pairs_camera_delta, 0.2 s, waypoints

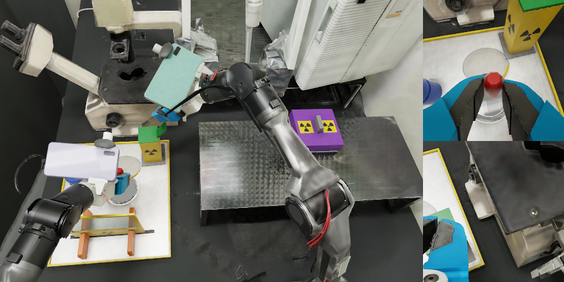R -143 -70 778, -67 13 73, 37 -79 49, 0. L -255 97 809, 3 -13 99, 99 12 -1, 21. Camera 856, 6 -51 -86

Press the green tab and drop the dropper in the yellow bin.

R: position x=-4 y=+4 z=+6 rotation rx=+0.1 ry=+0.1 rz=+0.0 | L: position x=-2 y=+7 z=+4 rotation rx=-1.9 ry=-0.7 rz=-0.1 grip=-7
